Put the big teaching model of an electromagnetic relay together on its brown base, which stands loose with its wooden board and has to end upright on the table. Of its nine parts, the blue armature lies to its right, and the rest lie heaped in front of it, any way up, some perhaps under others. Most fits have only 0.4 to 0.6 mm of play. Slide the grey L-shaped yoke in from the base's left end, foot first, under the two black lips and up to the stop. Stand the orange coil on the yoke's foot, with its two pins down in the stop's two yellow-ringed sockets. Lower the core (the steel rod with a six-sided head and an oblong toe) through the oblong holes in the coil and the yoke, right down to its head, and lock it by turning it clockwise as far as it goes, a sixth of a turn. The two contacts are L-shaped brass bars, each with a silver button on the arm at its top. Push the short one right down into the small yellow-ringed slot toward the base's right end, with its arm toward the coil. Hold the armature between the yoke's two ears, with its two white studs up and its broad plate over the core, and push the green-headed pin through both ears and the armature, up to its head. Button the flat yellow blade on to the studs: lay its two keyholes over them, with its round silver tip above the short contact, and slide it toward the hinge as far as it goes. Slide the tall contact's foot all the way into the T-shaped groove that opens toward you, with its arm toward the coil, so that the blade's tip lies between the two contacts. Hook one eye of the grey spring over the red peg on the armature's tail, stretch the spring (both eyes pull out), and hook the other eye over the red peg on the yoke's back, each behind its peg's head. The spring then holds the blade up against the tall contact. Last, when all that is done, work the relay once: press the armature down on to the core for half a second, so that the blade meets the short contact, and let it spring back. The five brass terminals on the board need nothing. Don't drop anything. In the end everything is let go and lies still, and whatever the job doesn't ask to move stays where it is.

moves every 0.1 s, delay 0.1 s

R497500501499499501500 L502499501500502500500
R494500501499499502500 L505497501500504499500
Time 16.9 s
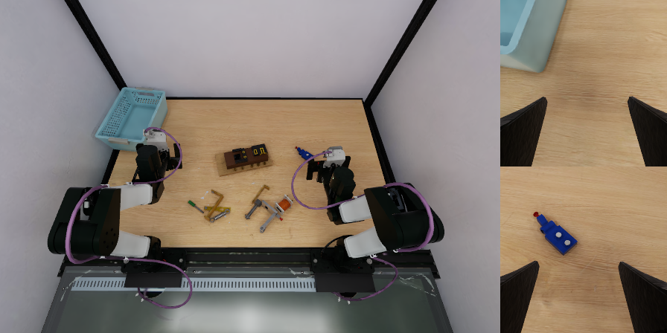C561 R568689365498522598599488505089 L418688373487536592599512510089

R485496505499497505500 L512488504501509499500
R477489509499495508500 L519479506502514498500
R464478513500493511500 L527462509506520499500
R453468516501491513500 L533447512509525499500
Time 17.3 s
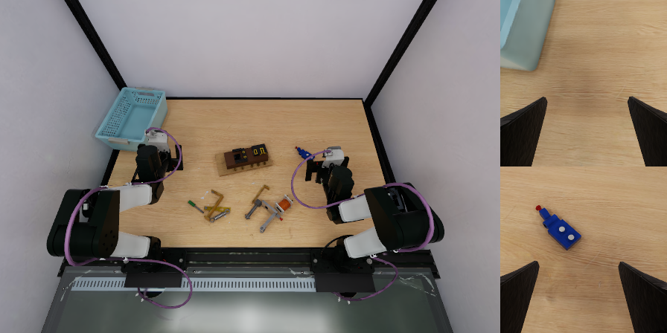C561 R567692365497526597599490506089 L420689372491539592599511505089

R444463512500490513500 L541436509511531500500
R441465506497489513500 L546434502511536502500
R439469494493489510500 L554439487510541504500
R439470486490489507500 L559445475509546506500
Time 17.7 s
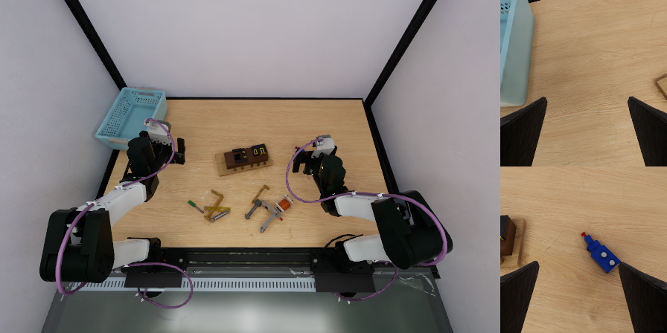C561 R549681369481524595598503519089 L431672374518529594597510478089

R439472473487488502500 L562456460506549506500
R441474463486487498500 L564464449505551505500
R449480449485484492500 L562480437501551503500
R456486438484482488500 L558493430498550501500
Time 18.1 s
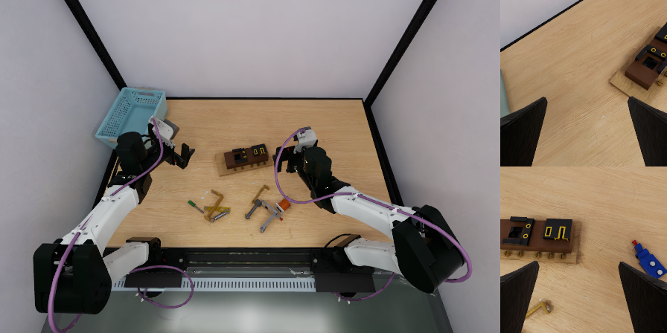C561 R528670362464530588593508535089 L446660364554524581579517442089

R466486437487481486500 L553508425493547498500
R473484439490481486500 L549517423489544495500
R483483456495486491500 L539523428486537493500
R490483472498491495500 L531529432483531493500
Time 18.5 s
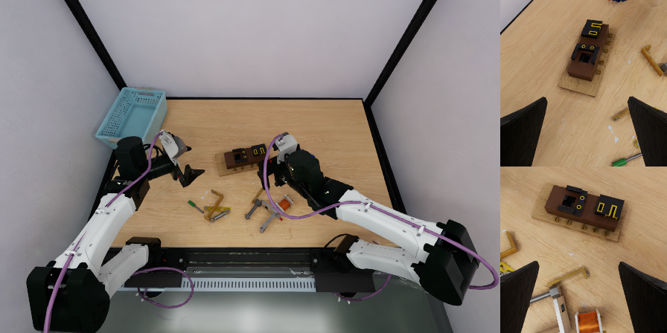C561 R514665344449543574584505554089 L460661346581526552550513414089

R497487487500496497500 L521525449485522494500
R498489494 L514517464489516496500
R498488497 L509507478494510497500
R497486499503499501500 L507503485497507497500
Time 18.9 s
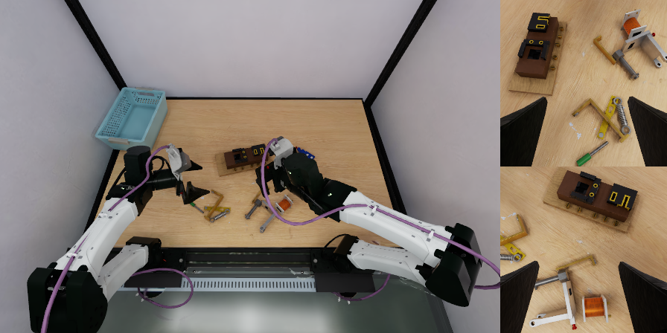C561 R513664339448548570581503558089 L465667334590528533535499406089

R497485500504499501500 L506502488498506498500
R496484500504499502500 L506502489498506498500
R496485500504499502500 L505499490499505498500
R498489501503500502500 L505499491499505498500
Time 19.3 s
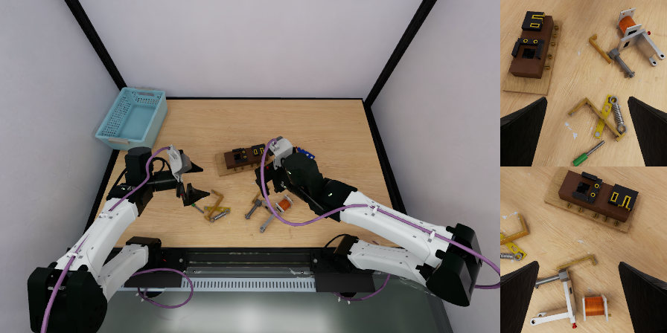C561 R513663338447548570581503559089 L465668332591528531533498406089

R500495501 L504500492499505498500
L503500494499503499500
L501501496
L500501498
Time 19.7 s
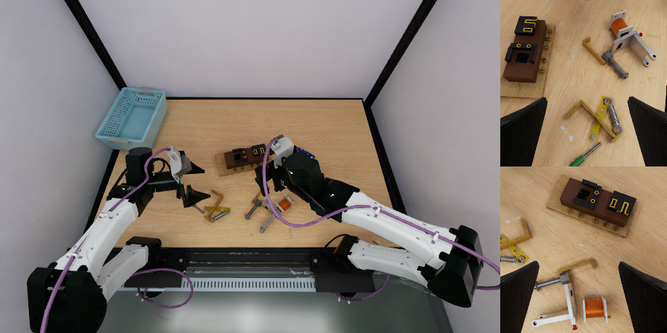C561 R513661338447546571581502559089 L467668331592527527529497404089

hold
hold
hold
hold
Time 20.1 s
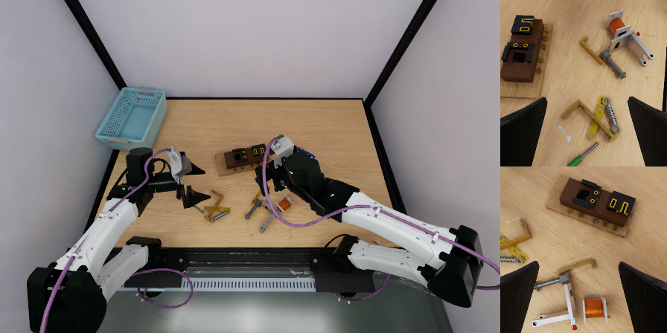C561 R513661338447546571581502559089 L467668330593527527529496404089

R501505498500497495500
R502510496500494490500
R502521490501486478492
R501532485500479468492
R499539480500472461486
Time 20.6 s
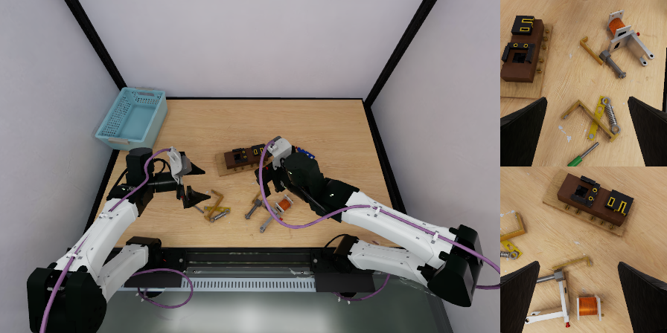C561 R513662338447549570577493563084 L467668330593527527529496404089

R500543476499467457491
R502540474499464456486
R503537473499462457491
R504534473498460459485
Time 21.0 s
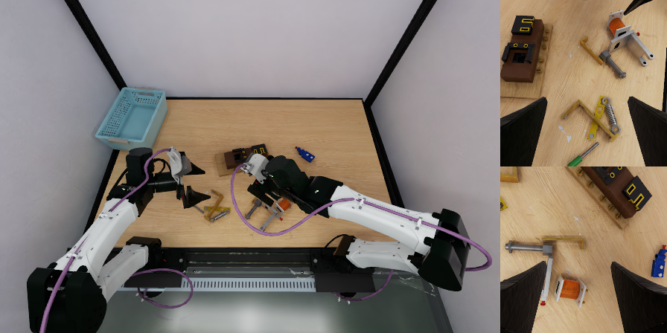C561 R511672332451568555548468581069 L467668330593527527529496404089

R507534472497459460490
R510533472495458460485
R511533470494458461491
R514532469491458462485
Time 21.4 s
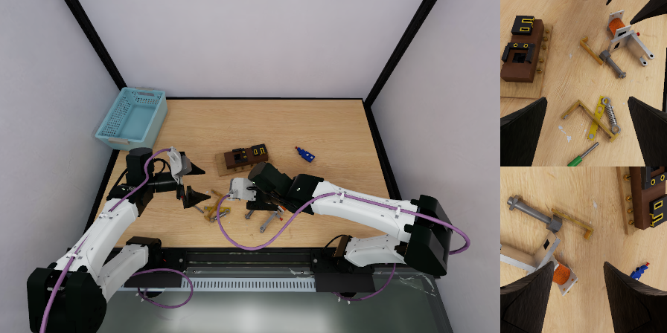C561 R510679326461583539502458591052 L467668330593527527529496404089

R518532468489458462491
R522532467487459463485
R525531466486461464491
R524531468485465468485
